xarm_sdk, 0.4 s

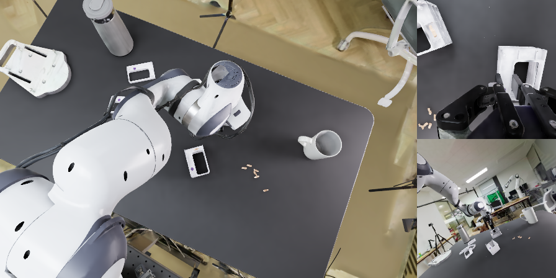R 642 -74 64, -1 1 -100, 92 39 -1, 21. Camera 400 -163 964, 18 9 -98, 47 -88 0
arm.set_servo_cartesian([642.4, -74.5, 64.2, -179.6, -0.7, 113.0])
arm.set_gripper_position(200)

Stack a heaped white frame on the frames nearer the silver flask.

arm.set_servo_cartesian([644.5, -74.9, 55.0, -180.1, 0.0, 113.0])
arm.set_gripper_position(3)
